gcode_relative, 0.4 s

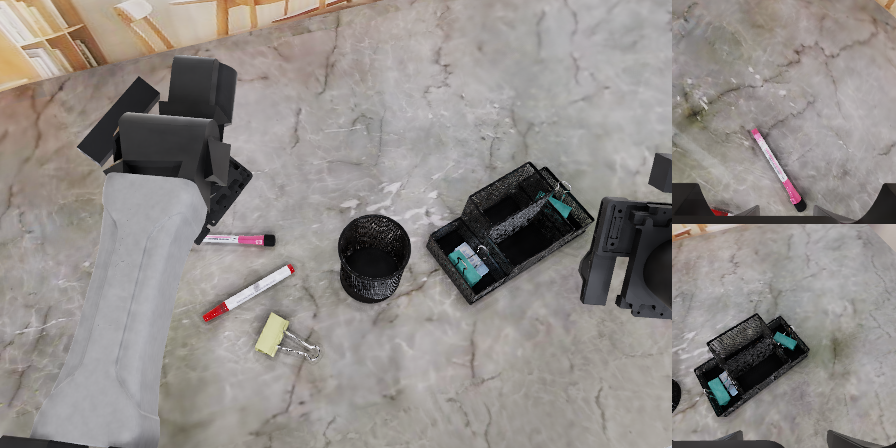R 270 -336 197, 67 -24 -71, -34 -94 0, 72. L 491 53 126, 45 18 -87, 62 -77 16, 47. Camera 147 1 742, 42 -12 -90, -27 -96 0

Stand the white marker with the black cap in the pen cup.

T1 G91 G1 X0.0 Y0.0 Z0.0 A0.0 B0.0 C0.0 S73.8
T2 G91 G1 X11.4 Y9.1 Z-22.2 A-0.5 B0.6 C4.1 S47.2
